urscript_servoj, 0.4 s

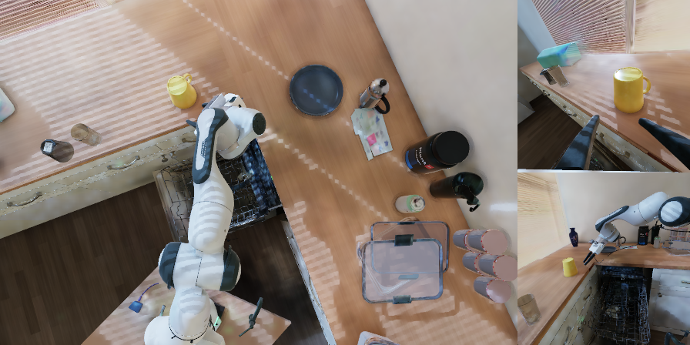R joints 6 39 7 -79 50 120 -42, 720 306 85, 2 75 -66, 95 -21 -22, 77. Camera 450 -66 1333, 12 5 -99, 38 -92 0
servoj([0.0966, 0.6848, 0.1268, -1.3799, 0.8652, 2.0929, -0.7393])
rq_move(4)

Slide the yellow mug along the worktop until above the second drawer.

servoj([0.0651, 0.7679, 0.0430, -1.2559, 1.0467, 1.9761, -1.0203])
rq_move(0)
